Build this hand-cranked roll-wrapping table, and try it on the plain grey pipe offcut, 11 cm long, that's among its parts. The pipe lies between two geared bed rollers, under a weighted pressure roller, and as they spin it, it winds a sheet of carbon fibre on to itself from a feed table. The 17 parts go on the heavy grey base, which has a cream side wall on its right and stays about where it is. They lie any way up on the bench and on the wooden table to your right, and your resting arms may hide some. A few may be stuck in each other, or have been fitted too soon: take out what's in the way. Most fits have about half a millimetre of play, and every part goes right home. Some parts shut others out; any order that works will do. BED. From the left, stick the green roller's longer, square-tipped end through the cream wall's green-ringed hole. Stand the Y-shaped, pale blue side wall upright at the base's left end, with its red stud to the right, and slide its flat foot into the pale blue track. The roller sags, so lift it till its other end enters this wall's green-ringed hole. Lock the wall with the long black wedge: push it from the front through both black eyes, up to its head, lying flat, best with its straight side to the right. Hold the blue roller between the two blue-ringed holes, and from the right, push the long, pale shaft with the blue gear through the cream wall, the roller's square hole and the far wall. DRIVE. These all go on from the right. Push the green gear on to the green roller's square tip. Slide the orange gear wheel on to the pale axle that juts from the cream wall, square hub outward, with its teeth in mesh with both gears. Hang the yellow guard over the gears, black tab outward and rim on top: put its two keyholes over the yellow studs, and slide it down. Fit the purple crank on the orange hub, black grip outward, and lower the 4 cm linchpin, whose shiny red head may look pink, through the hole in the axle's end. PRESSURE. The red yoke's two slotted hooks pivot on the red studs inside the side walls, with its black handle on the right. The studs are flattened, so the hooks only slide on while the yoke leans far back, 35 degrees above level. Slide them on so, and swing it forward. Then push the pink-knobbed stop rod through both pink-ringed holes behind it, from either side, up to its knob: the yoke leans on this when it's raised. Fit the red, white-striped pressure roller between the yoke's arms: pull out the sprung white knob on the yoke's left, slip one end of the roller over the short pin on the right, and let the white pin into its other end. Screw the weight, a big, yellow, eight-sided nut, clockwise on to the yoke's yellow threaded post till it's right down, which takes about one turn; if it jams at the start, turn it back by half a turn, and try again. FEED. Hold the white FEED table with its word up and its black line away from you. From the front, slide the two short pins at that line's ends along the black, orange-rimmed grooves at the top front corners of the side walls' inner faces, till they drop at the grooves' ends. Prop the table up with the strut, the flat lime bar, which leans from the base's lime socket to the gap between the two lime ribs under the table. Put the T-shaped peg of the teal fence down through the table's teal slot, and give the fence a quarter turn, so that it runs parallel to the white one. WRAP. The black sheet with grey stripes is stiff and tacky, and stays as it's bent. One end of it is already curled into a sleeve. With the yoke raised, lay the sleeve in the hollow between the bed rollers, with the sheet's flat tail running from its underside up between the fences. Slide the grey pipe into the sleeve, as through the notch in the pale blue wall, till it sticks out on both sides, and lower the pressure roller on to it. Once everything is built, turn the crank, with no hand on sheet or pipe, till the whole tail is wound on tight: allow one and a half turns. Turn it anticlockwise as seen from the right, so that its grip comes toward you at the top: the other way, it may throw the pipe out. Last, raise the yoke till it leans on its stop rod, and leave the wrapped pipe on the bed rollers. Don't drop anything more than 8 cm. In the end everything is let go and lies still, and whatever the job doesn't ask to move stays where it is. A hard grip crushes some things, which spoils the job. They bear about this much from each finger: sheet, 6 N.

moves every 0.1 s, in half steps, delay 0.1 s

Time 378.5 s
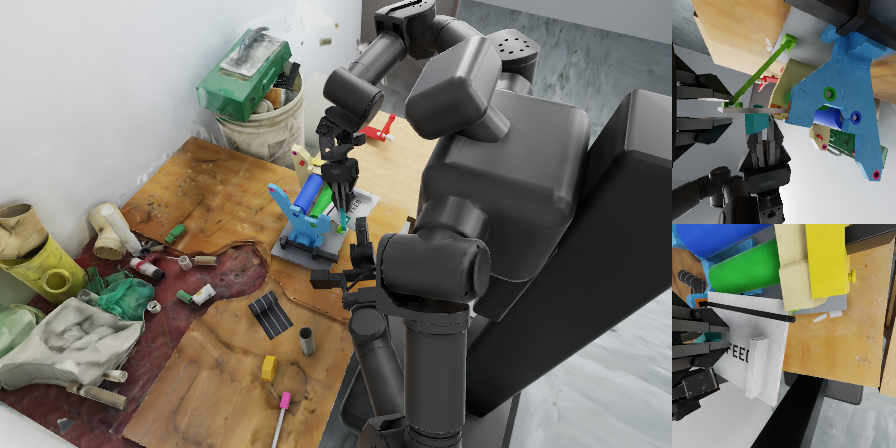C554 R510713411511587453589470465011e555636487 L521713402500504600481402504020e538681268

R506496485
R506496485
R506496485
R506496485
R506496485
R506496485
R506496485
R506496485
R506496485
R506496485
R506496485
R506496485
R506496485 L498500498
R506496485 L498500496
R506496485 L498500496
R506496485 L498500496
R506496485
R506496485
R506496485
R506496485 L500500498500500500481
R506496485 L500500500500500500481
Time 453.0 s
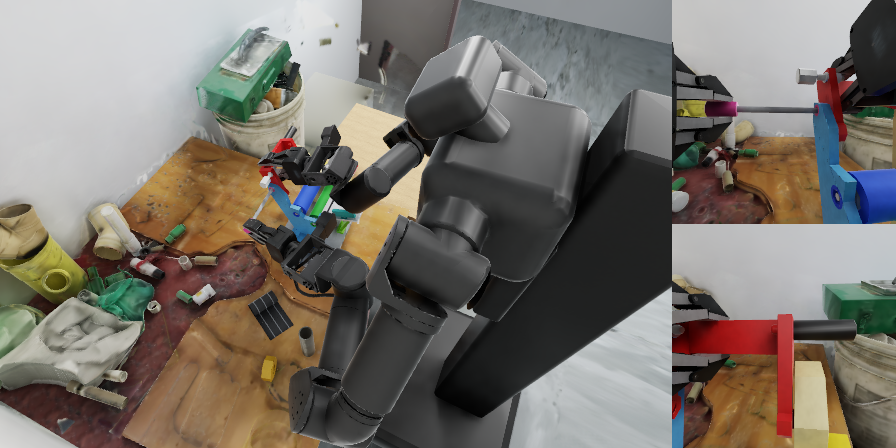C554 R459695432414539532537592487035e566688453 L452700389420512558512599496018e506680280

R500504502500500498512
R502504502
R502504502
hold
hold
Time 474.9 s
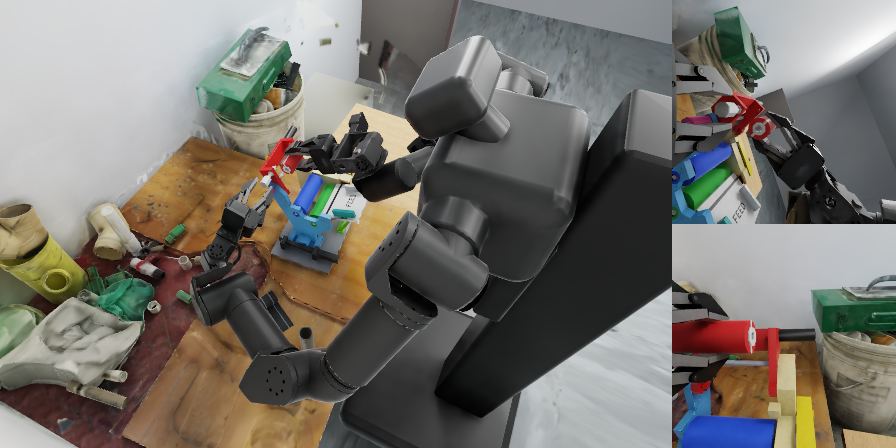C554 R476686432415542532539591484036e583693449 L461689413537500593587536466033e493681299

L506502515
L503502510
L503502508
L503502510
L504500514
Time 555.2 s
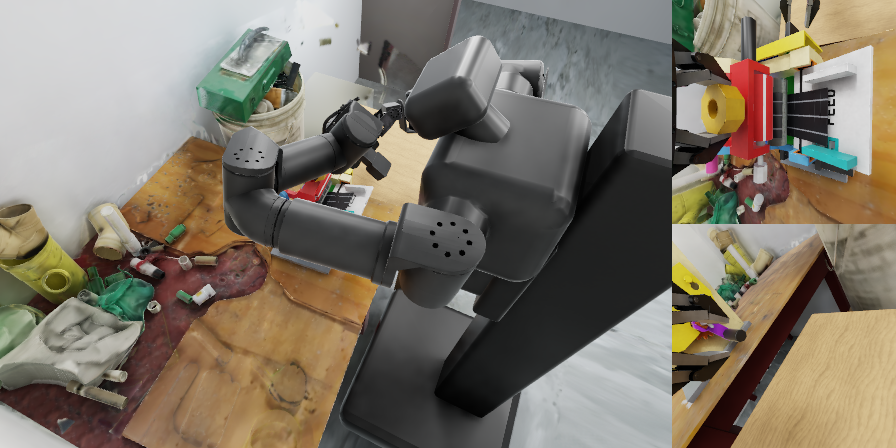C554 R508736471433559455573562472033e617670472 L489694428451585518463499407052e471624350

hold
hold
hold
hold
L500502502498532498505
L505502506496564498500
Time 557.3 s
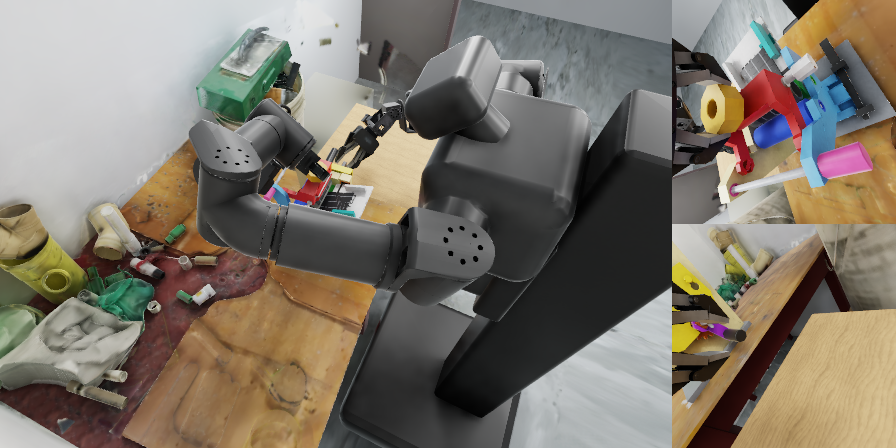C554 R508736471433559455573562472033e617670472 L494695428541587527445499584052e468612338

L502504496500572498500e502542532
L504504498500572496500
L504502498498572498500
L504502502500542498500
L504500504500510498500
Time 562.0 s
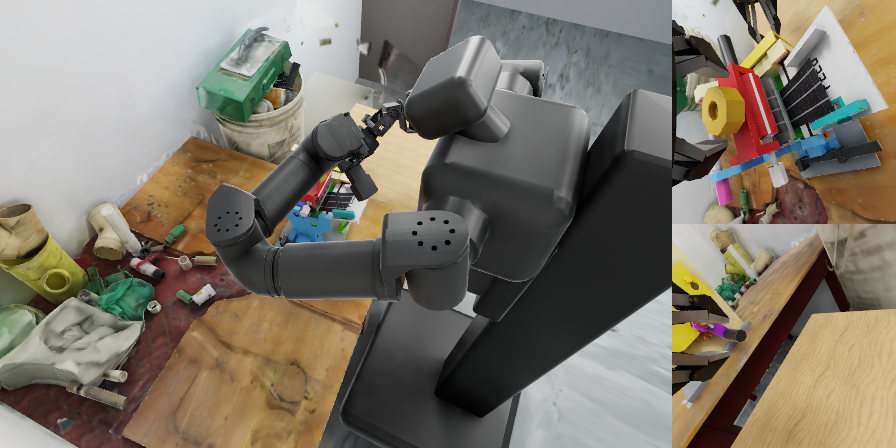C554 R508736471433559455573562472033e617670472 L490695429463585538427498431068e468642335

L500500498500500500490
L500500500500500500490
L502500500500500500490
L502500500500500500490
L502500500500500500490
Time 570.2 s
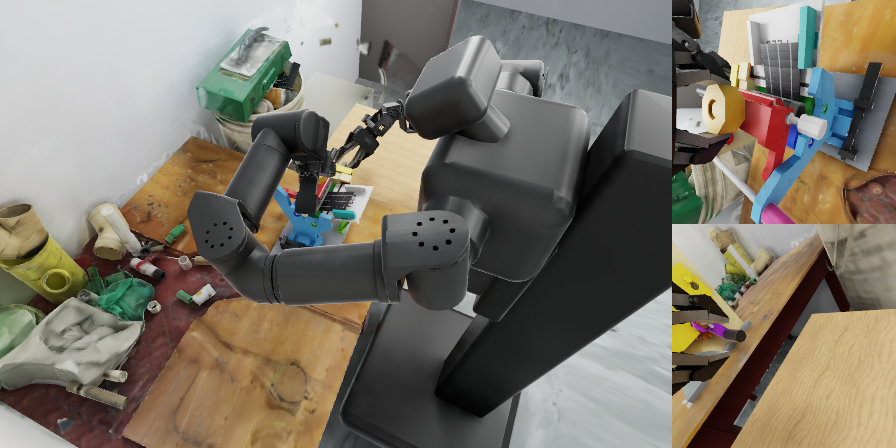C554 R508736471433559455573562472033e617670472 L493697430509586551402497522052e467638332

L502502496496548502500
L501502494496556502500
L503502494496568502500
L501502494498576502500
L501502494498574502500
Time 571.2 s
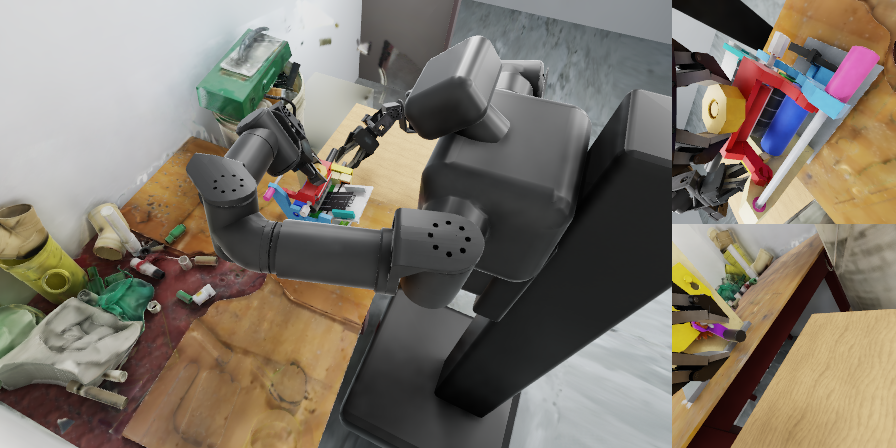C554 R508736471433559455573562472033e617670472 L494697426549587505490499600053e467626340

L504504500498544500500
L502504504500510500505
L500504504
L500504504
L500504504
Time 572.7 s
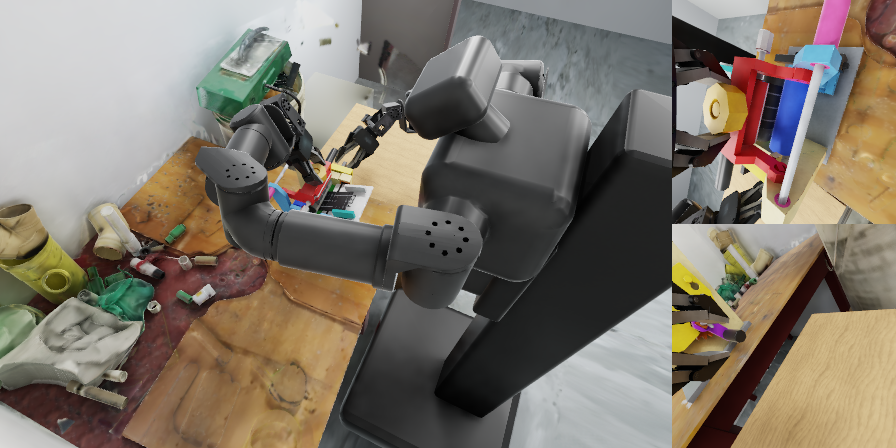C554 R508736471433559455573562472033e617670472 L495697426549587496510500600062e469628346

L498500500500500500520
L498500500500500500505
L498498500
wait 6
R492506497 L482468500500496500500
R485512492 L466438500500492500500
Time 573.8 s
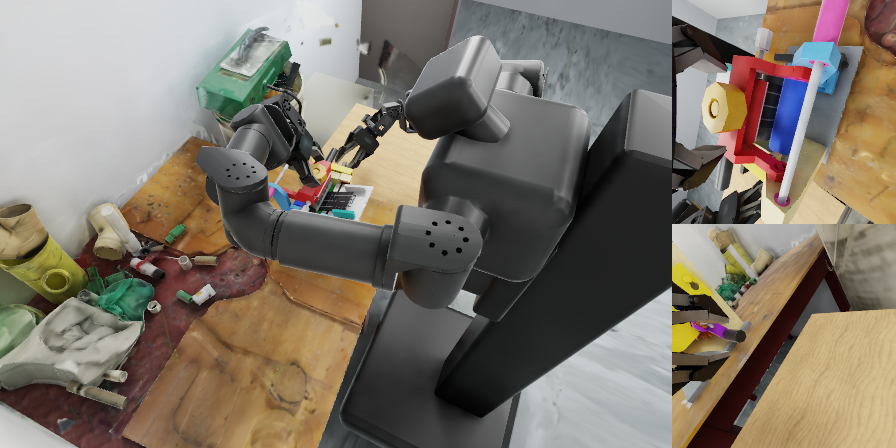C554 R508736471433559455573562472033e616671472 L494695426549587495510500600082e469627344

R481516488 L470446497502476502500
R481516490 L487472489502464502500
R481514490e482528480 L503486475500448500500e484456431
R481514490e481530478 L509492469502434498500e485456421
R479512490498500500500 L510494461500426500500
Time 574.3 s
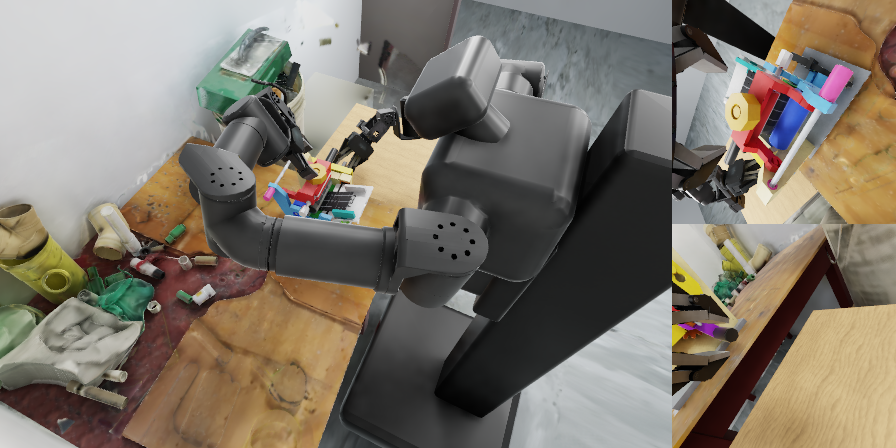C554 R503741468433559455574561472033e612675469 L490687424547587517469498595082e466619333

R479512492 L511494458500420500500
R483510492 L514490460502420502500
R489508493 L514488460502420502500
R492508497 L515490468504430498500
R494504499 L511494477502454498500
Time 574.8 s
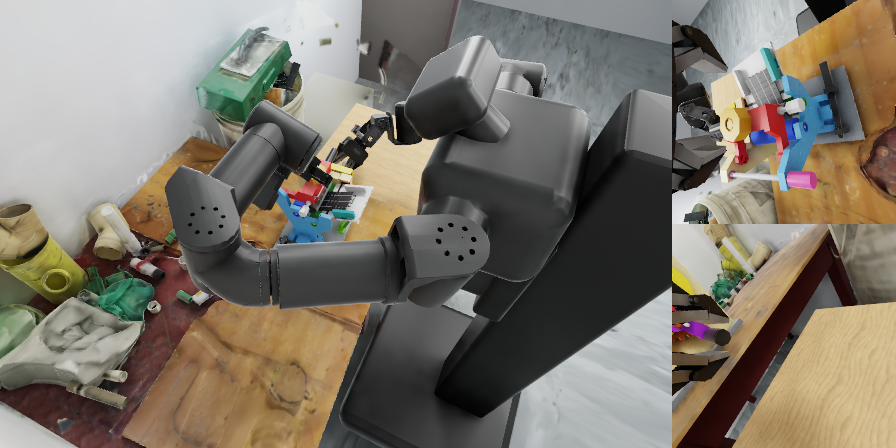C554 R500743466434559454574561472033e609679467 L492685415522586546412497548082e465617318

R494504497e495512489 L510496481502458498500
R496504498e497510488 L506496483500462500500
R494502497 L507498477500456498500
L504498481500462500500
R496504498 L507502471500448498500
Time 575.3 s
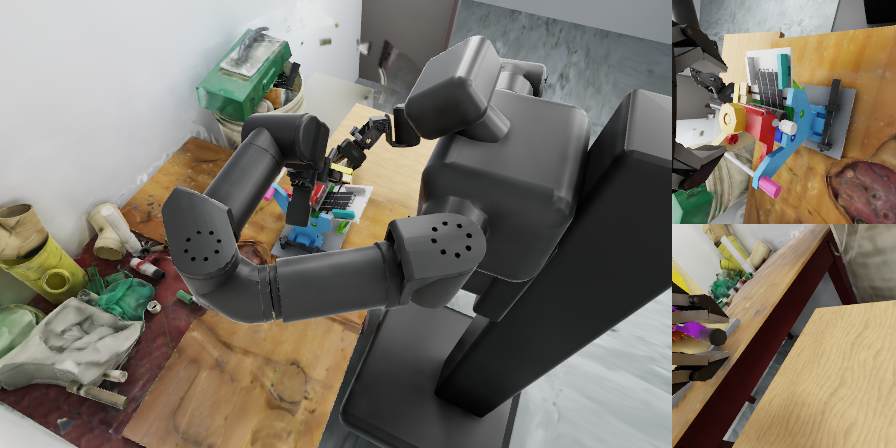C554 R498744465433559454574561472033e608680466 L494684411504586551401497512082e464621314

R498504498 L504500479500460500500e502518482
L506506485498488498500e501516492
L504504498
hold
hold
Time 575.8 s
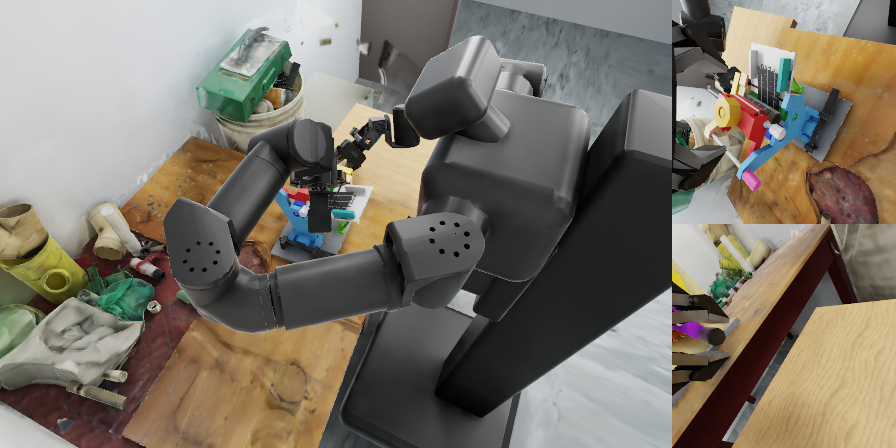C554 R498744465434559454574561472033e608681465 L494684409495586552400498495082e465623311

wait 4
R500500500500500500467
R500500500500500500467
R500500500500500500480
R500500500500500500482
R500500500500500500482
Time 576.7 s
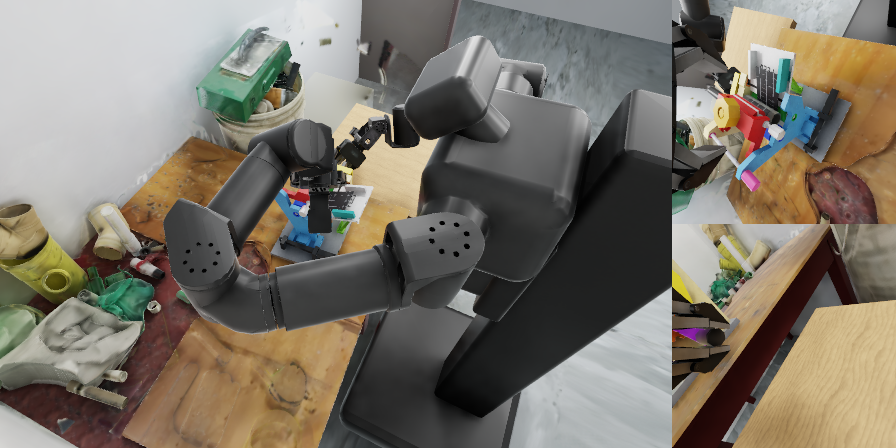C554 R498744465433559455574561472020e607681466 L494684409495586552400498495082e465623311

R500500500500500500482
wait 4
R485494506
R469490512
R463480514
R465472514
R471464511
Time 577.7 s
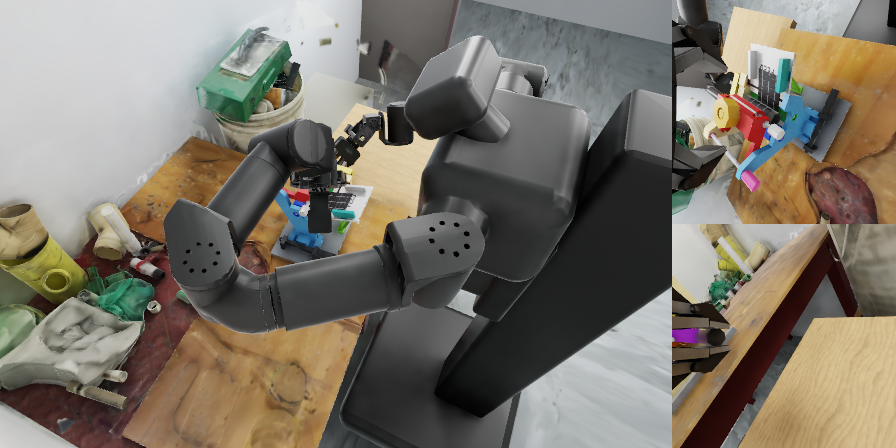C554 R493742467435560454575560472020e604681466 L494684409495586552400498495082e465624311

R473456511
R483452508
R487444506e505504493
R502452500e515506486
R508456495
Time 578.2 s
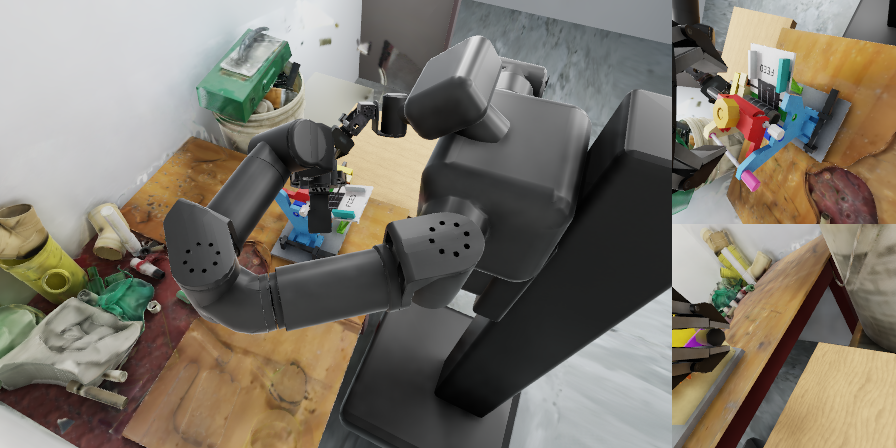C554 R490732469434560455574561472020e604681467 L494684409495586552400498495082e465624311

R517458492
R523460489
R529468487
R534476484e536506476
R538484482e535510470
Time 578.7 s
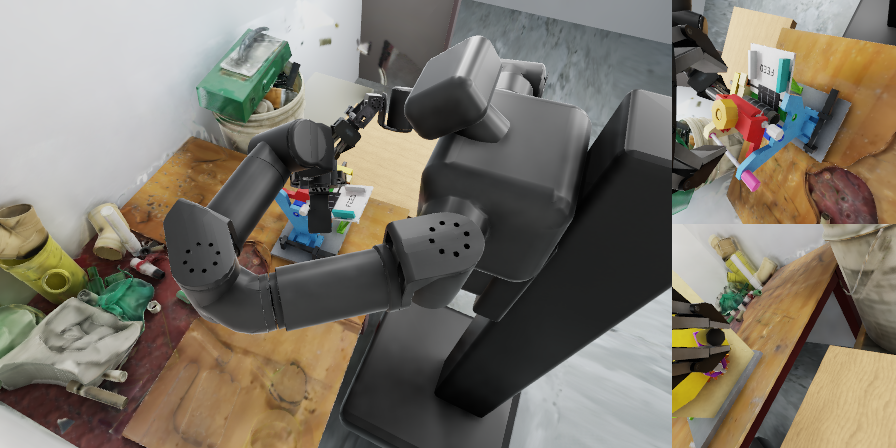C554 R496724467434560455574561472019e611680465 L494684409495586552400498495082e465624311

R538492484
R538502482
R538508482
R538518482
R534524482e521508471
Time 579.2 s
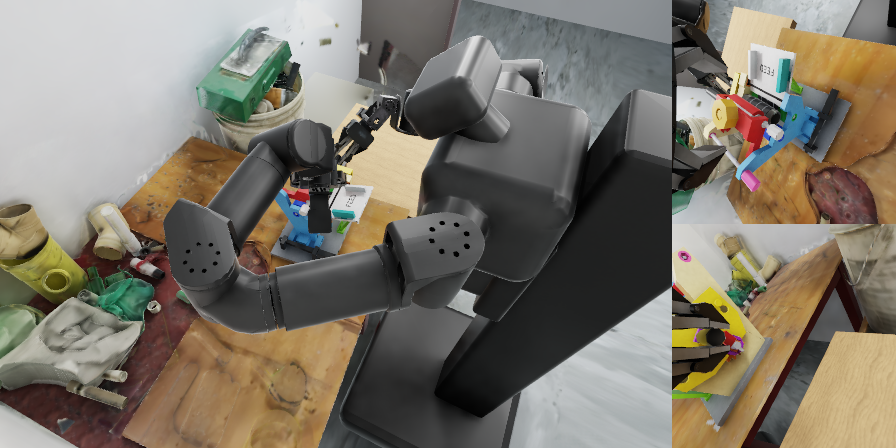C554 R505724464433559455573561471020e619680459 L494684409495586552400498495082e465624311

R528532485e513514470
R523538487
R517544490
R509546493
R498544496
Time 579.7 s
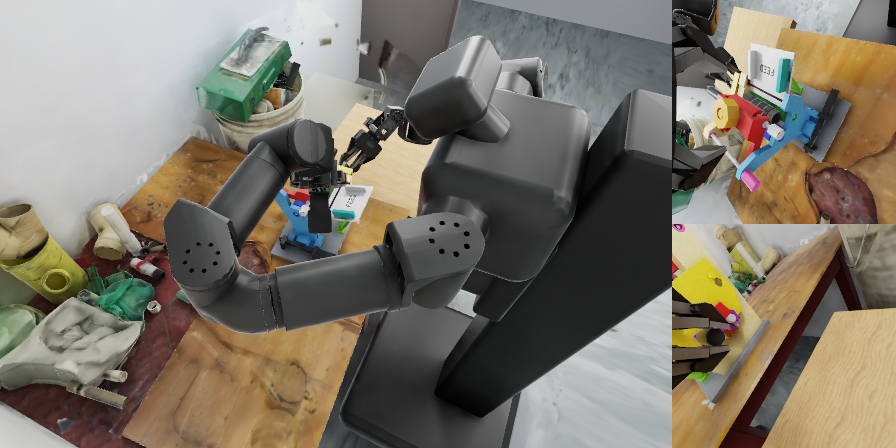C554 R509733462433559455574562472020e620682456 L494684409495586552400498495082e465624311

R492542499
R482538502
R476534505
R484520504
R484512504
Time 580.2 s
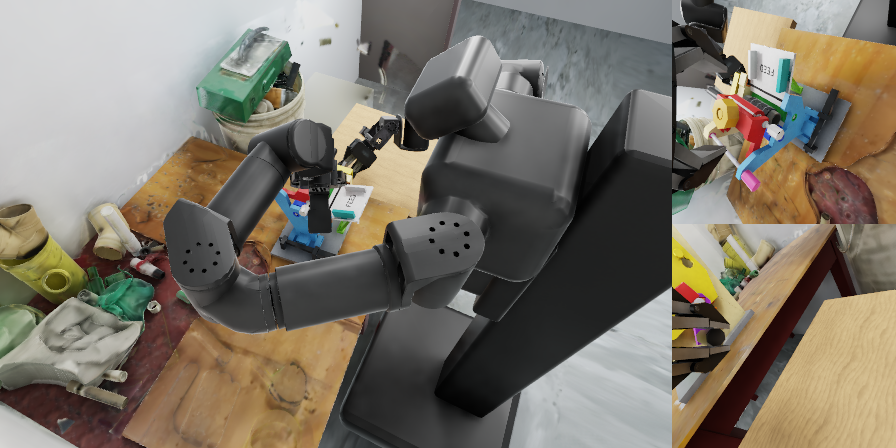C554 R506742463433559455574561471020e614684456 L494684409495586552400498495082e465624311

R480512504
R479512506
R488508503
R490504503
R488504503
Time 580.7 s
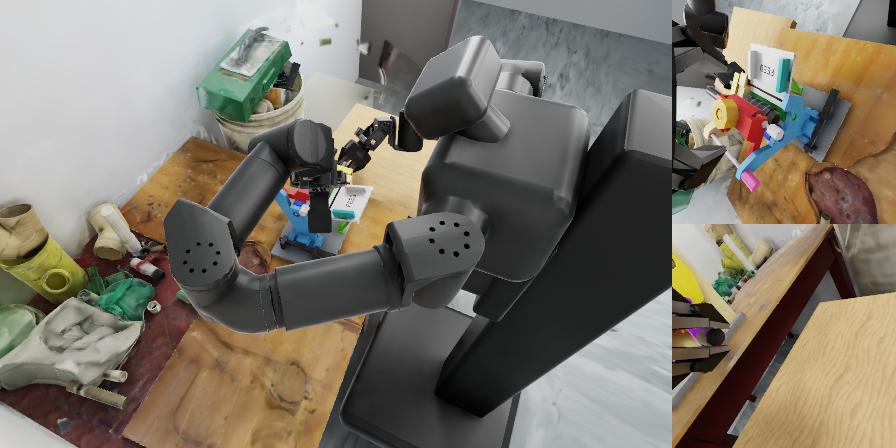C554 R502744464433559455574561472020e610685458 L494684409495586552400498495082e465624311

R486502504
R486502504
R486502504
R486502504
R492502501
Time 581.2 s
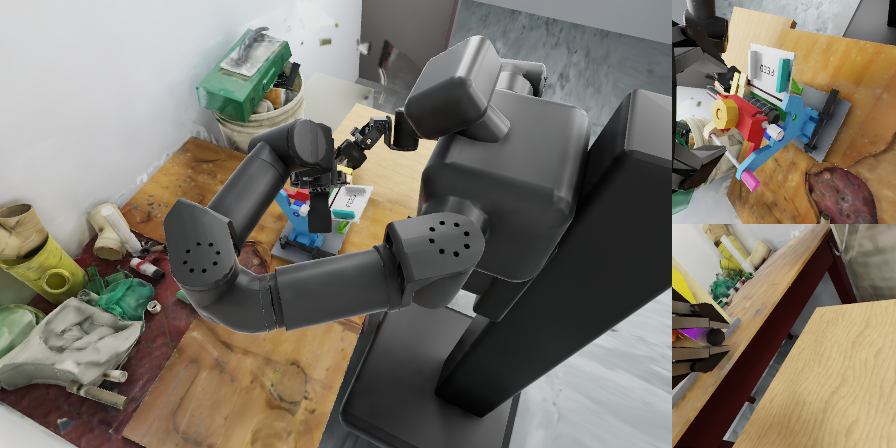C554 R498744466433559455574561472020e607686458 L494684409495586552400498495082e465624311

hold
hold
hold
hold
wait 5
R487496506
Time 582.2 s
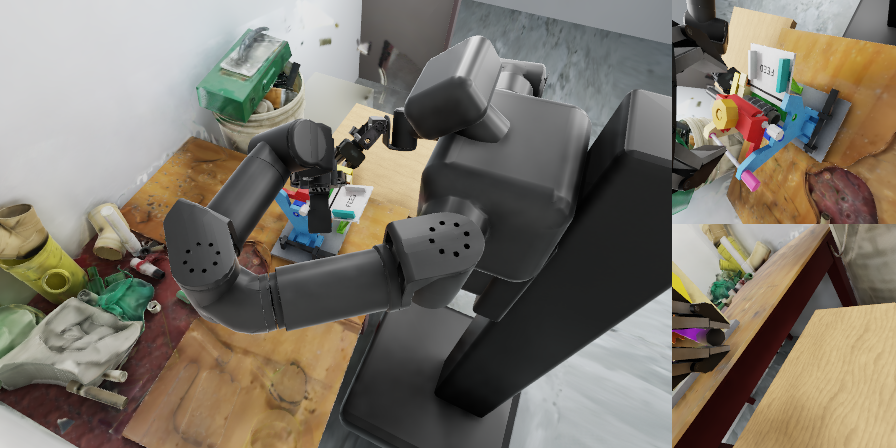C554 R498744466433559455574561471020e605686459 L494684409495586552400498495082e465624311

R473492511
R465480514
R465472514
R469464513
R473458511
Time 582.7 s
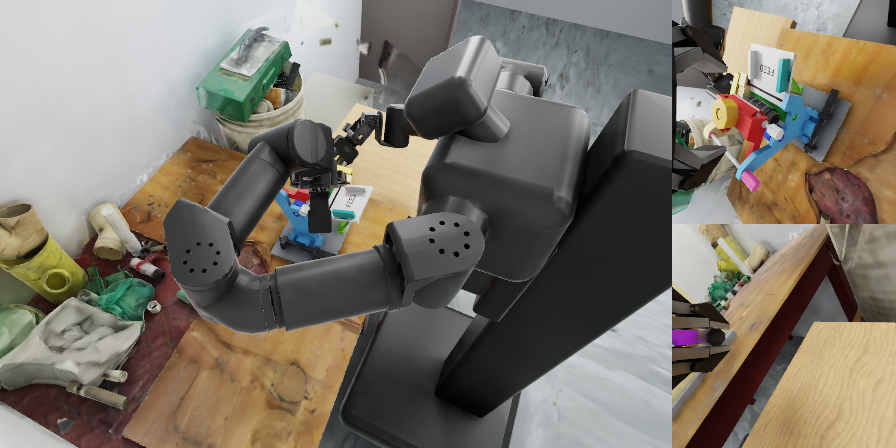C554 R492741468434560454575560472019e601686460 L494684409495586552400498495082e465624311

R483452508
R487444506
R498448500
R508452497
R515454492
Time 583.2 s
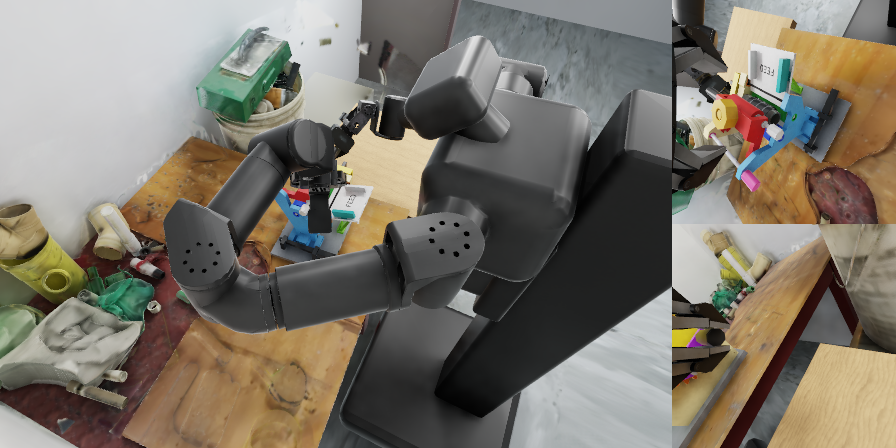C554 R490730469434560455574560471019e603686460 L494684409495586552400498495082e465624311

R521460490
R529466487e532504480
R532472484e534506476
R534482484
R538488482
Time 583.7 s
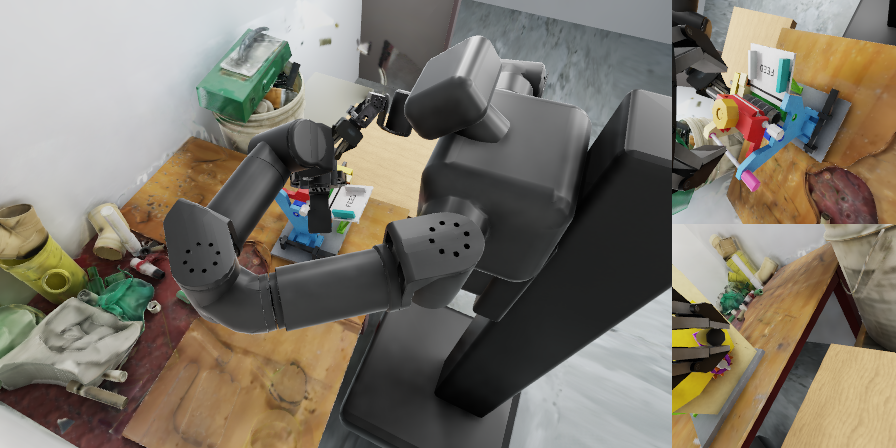C554 R497723466434560455574561472019e610685457 L494684409495586552400498495082e465624311

R540498481
R540506481
R536514482
R534522482e523504471
R528530485e515508474
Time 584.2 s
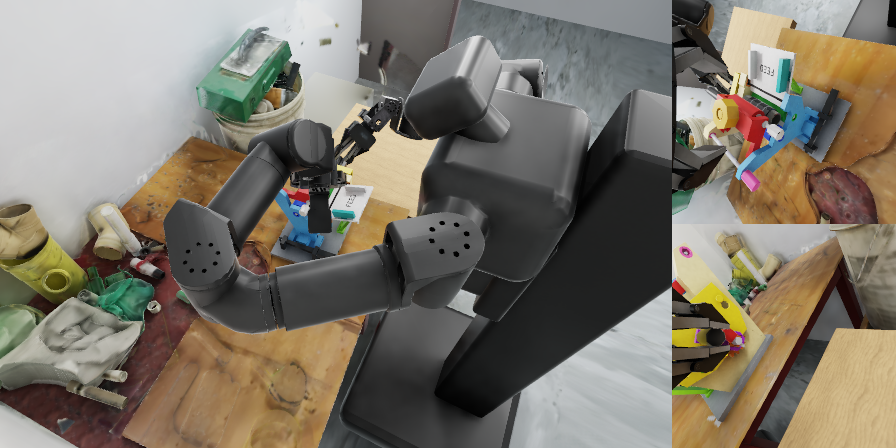C554 R506725463433559455573562472019e618684454 L494684409495586552400498495082e465624311

R525536487
R517540490
R509542493
R500540496
R494538499
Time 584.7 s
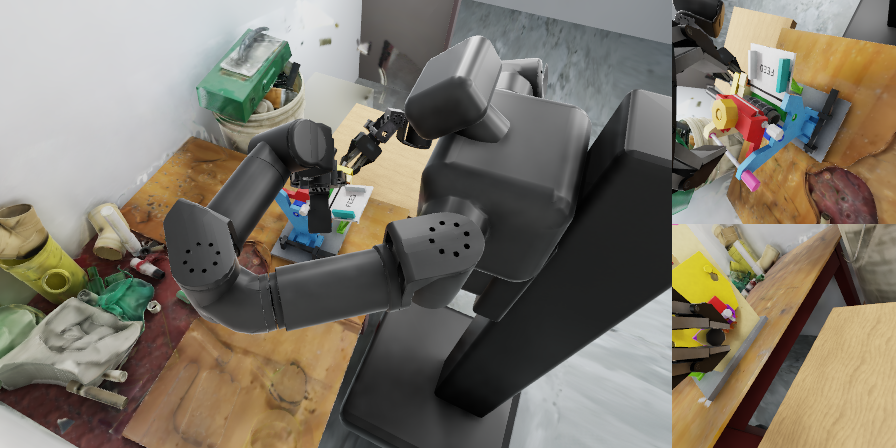C554 R509735462433559455574561471019e618686451 L494684409495586552400498495082e465624311

R486536504
R480532504
R486518504
R484512504
R481514506
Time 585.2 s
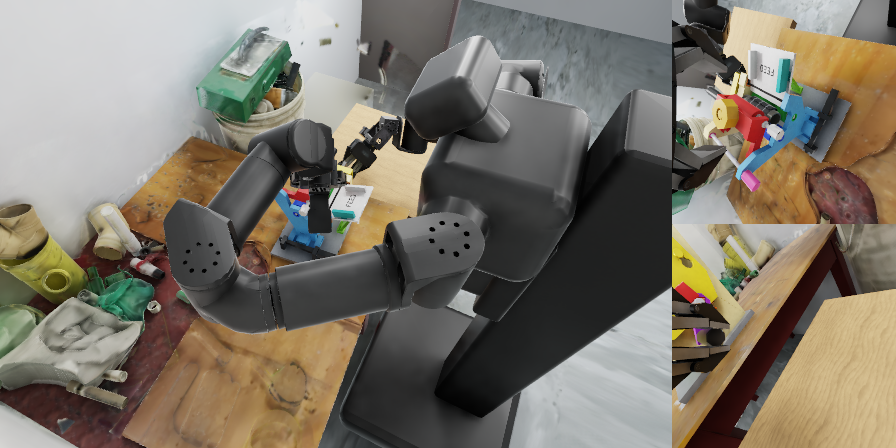C554 R505742463433559455574561471019e612687452 L494684409495586552400498495082e465624311

R481514506
R488506503
R490504503
R488504503
R488504503
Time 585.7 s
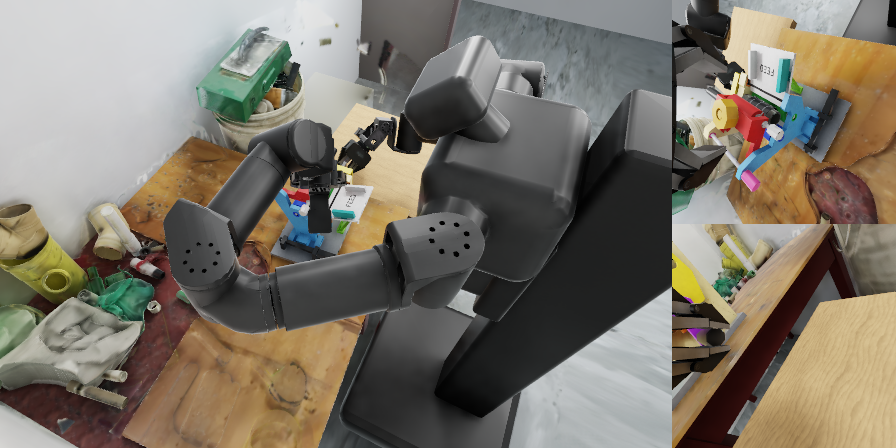C554 R502744464433559455574561471019e608688454 L494684409495586552400498495082e465624311

R488502503
R488502503
R488502503
R494502501
hold
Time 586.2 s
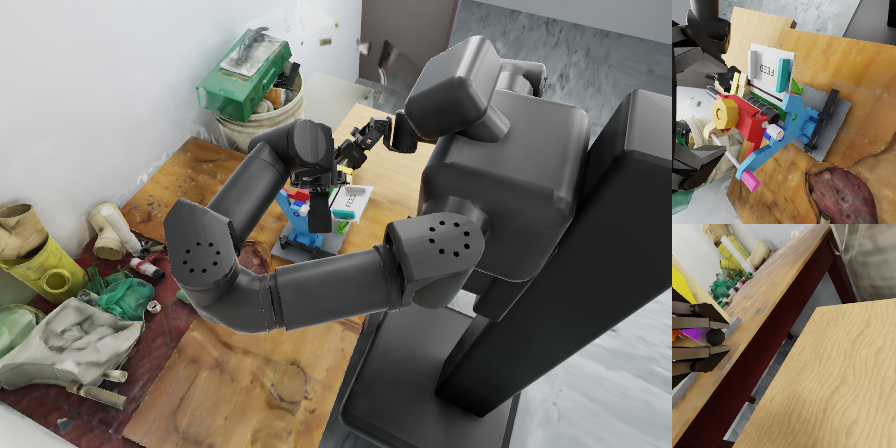C554 R499744465433559455574561471019e605688454 L494684409495586552400498495082e465624311

hold
hold
R500502500498500500516
R500500500498500500516
R500498502500500502513
R499494506
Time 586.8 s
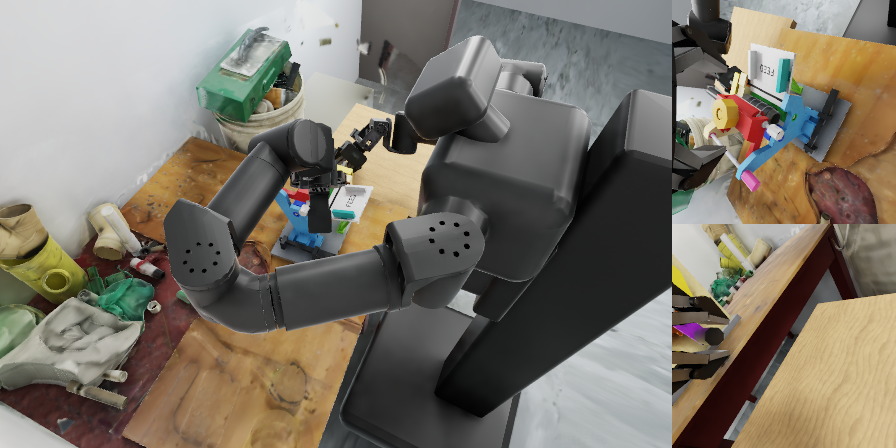C554 R499745464434559454574561472033e605688455 L494684409495586552400498495082e465624311

R499496506
R498498504
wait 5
R526478517
R552454534
R557436526507504505500
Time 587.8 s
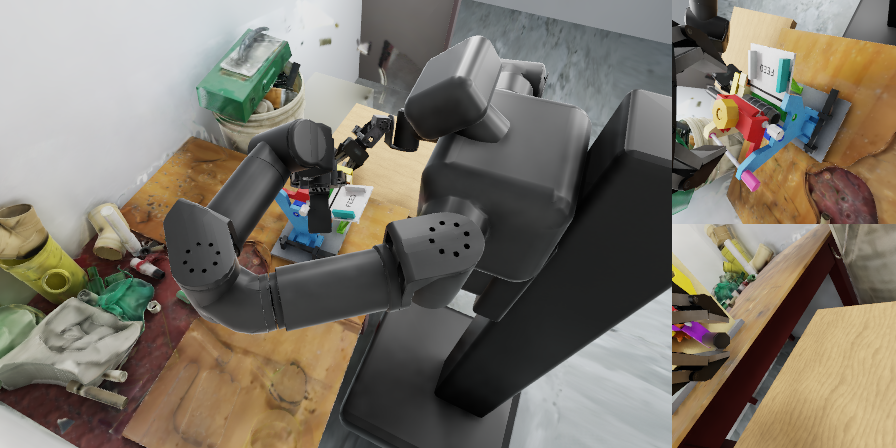C554 R503739469433558454573562471033e610687453 L494684409495586552400498495082e465624311

R551428504511508513500
R542420483517510522500
R535420472521514526500
R528416463521514526500
R524416459519514526500
